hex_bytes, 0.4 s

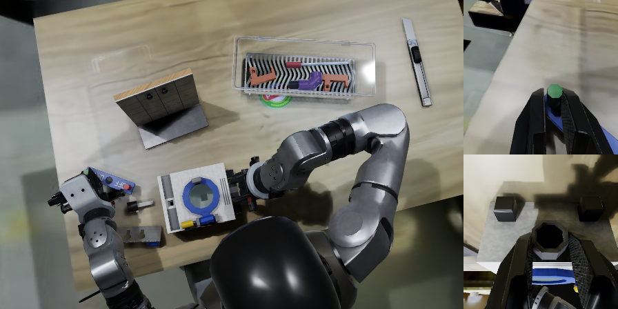R 5 882 80, -49 86 -11, 21 0 -98, 26. L -288 892 116, -37 50 79, 90 -2 43, 10. Camera 931, 0 99 17, 100 0 0

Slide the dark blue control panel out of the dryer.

800800800800800800FFF7BC7EB82B82C8017FAFFF
